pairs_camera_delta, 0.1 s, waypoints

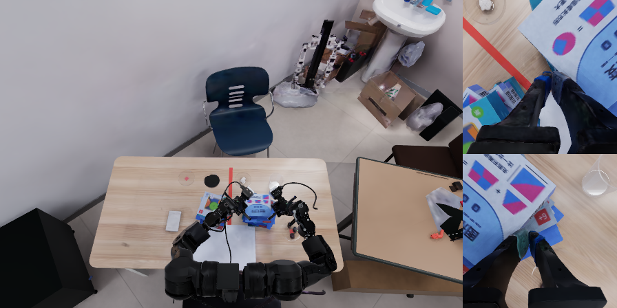R 190 240 1259, -38 10 92, 77 -51 38, 0. L 53 238 1263, 35 14 93, 68 65 -35, 0. Camera 1370, 0 -50 -86

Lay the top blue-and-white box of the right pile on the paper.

R: position x=-30 y=+30 z=-42 rotation rx=+1.5 ry=-4.3 rz=-0.8 | L: position x=+1 y=+30 z=-43 rotation rx=+1.2 ry=+3.8 rz=-0.5
